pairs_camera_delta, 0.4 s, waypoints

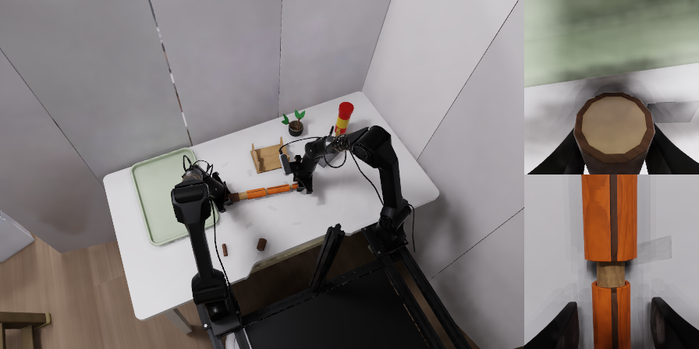R 136 38 1475, -23 56 80, -22 -83 52, 42. L -127 91 1446, 45 39 80, -21 -83 52, 34. Camera 1292, -1 -53 -85

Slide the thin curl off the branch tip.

R: position x=+0 y=+2 z=+0 rotation rx=-0.1 ry=+0.3 rz=-0.1 grip=-30 | L: position x=+1 y=+0 z=+0 rotation rx=-0.4 ry=+0.6 rz=+0.3 grip=-11
